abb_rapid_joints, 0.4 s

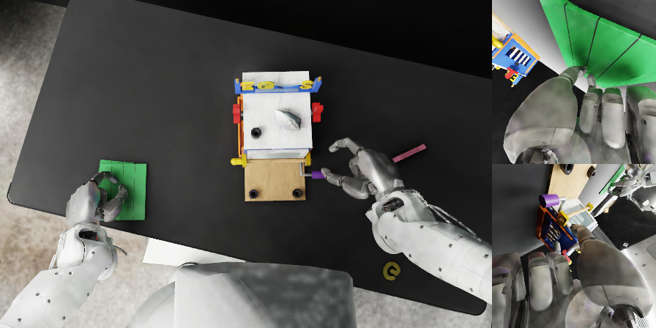R joints 100 -44 -57 93 -44 -44 11, 430 -105 108, 8 72 -69, -99 14 3, 40, tips -49 -71 199, -46 -120 200, -24 -78 96, -5 -82 91, 16 -87 80. L joints -22 -38 74 93 -99 -38 -18, 272 377 17, 53 -27 -80, 41 91 -3, 9, tips -40 86 192, -41 101 192, -25 77 99, -5 79 94, 14 83 85. Camera 245 48 1012, 15 4 -99, 24 -97 0
T_ROB_R: MoveAbsJ [100.1,-43.6,-56.8,93.2,-44.3,-43.6,11.4], vmax, fine, tool0;
T_ROB_R: g_MoveTo 39.9;
T_ROB_R: Set_thumb [-49.2,-70.9,198.8];
T_ROB_R: Set_index [-46.4,-120.2,199.6];
T_ROB_R: Set_middle [-24.3,-77.7,96.4];
T_ROB_R: Set_ring [-4.6,-81.7,91.3];
T_ROB_R: Set_little [16.1,-87.3,80.4];
T_ROB_L: MoveAbsJ [-22.2,-38.1,74.5,93.3,-99.2,-37.9,-18.0], vmax, fine, tool0;
T_ROB_L: g_MoveTo 9.0;
T_ROB_L: Set_thumb [-40.3,85.6,192.0];
T_ROB_L: Set_index [-40.9,101.3,191.8];
T_ROB_L: Set_middle [-25.4,76.8,99.3];
T_ROB_L: Set_ring [-5.3,79.3,94.0];
T_ROB_L: Set_little [13.6,82.9,84.6];

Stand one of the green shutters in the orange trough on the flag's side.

T_ROB_R: g_MoveTo 42.3;
T_ROB_R: Set_index [-46.1,-119.3,199.5];
T_ROB_L: MoveAbsJ [-23.2,-37.8,74.0,93.7,-99.7,-38.5,-18.1], vmax, fine, tool0;
T_ROB_L: g_MoveTo 10.5;
